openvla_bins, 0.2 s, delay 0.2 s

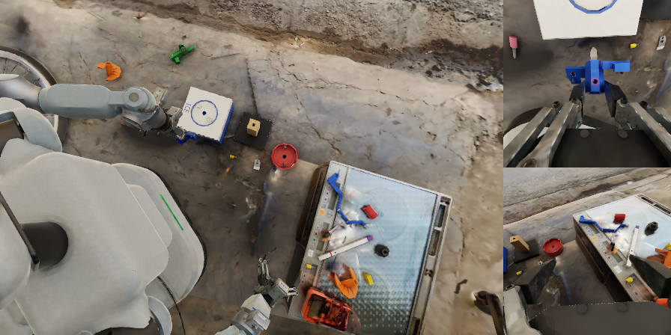R 114 283 852, 56 -54 63, 74 67 -7, 101. L -271 -109 1076, 18 26 95, 92 29 -26, 26. Camera 1253, 0 -11 -99

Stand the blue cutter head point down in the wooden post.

128 128 128 128 128 128 255 155 122 120 101 128 87 0
